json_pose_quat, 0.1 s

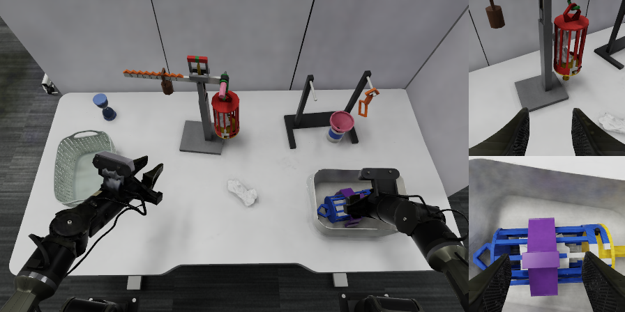R 256 -305 120, 49 6 -87, 14 -99 1, 57. L 295 192 244, 78 -42 -46, -47 -88 0, 33. Camera -1 11 857, 46 0 -89, -1 -100 0
{"right": {"position": [0.256, -0.305, 0.120], "rotation": [0.015, -0.965, -0.068, -0.252], "gripper": 0.057}, "left": {"position": [0.295, 0.192, 0.244], "rotation": [0.125, 0.830, -0.209, 0.502], "gripper": 0.033}}

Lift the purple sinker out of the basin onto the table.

{"right": {"position": [0.262, -0.302, 0.109], "rotation": [0.019, -0.964, -0.074, -0.254]}, "left": {"rotation": [0.125, 0.829, -0.209, 0.503], "gripper": 0.034}}
